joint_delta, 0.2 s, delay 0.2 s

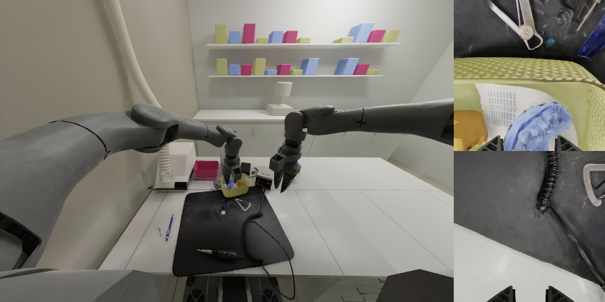R joints 34 -62 -112 -115 6 -20 78, 325 -228 179, 0 0 -100, 85 53 0, 23. L joints -23 9 120 -63 3 -13 -57, 473 3 76, 22 0 -98, -32 95 -7, 39. Base. Camera -118 26 646, 86 0 -50, 0 -100 0

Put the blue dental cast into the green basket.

R500500500500500500500499 L526482506535512495516515 B500500500
